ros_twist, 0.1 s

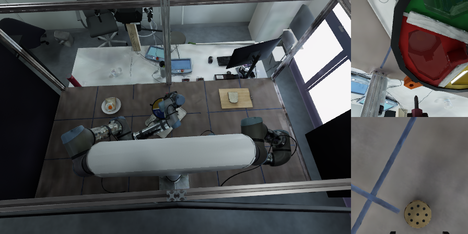R 200 -305 74, 0 0 -100, -46 89 0, 62. L 648 9 316, 63 30 -72, -44 90 -1, 14. Camera -192 -6 1651, 42 -3 -91, -7 -100 0

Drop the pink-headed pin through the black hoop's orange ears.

right_twist: {linear: {x: 0.000, y: 0.000, z: 0.000}, angular: {x: 0.00, y: 0.00, z: 0.00}}
right_gripper: {position: 0.062}
left_twist: {linear: {x: 0.010, y: -0.003, z: -0.002}, angular: {x: 0.01, y: -0.03, z: -0.01}}
left_gripper: {position: 0.000}
